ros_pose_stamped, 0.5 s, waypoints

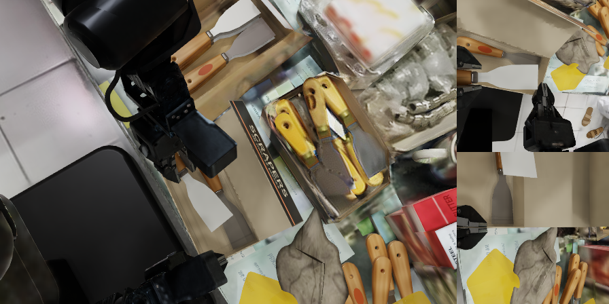R 206 -135 54, 64 -5 -77, -9 -100 -1, 2. L 238 15 137, -13 -42 -90, -97 -14 21, 21. Camera 239 -122 951, 9 14 -99, 85 -52 0
right_pose: {position: {x: 0.2059, y: -0.1353, z: 0.0537}, orientation: {x: 0.939, y: -0.046, z: 0.340, w: 0.012}}
right_gripper: {position: 0.0016}
left_pose: {position: {x: 0.2377, y: 0.0145, z: 0.1372}, orientation: {x: 0.751, y: -0.620, z: 0.085, w: 0.209}}
left_gripper: {position: 0.0213}

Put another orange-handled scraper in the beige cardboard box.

right_pose: {position: {x: 0.2058, y: -0.1354, z: 0.0537}, orientation: {x: 0.939, y: -0.046, z: 0.340, w: 0.012}}
right_gripper: {position: 0.0000}
left_pose: {position: {x: 0.2382, y: -0.0105, z: 0.0879}, orientation: {x: 0.676, y: -0.713, z: 0.010, w: 0.186}}
left_gripper: {position: 0.0000}
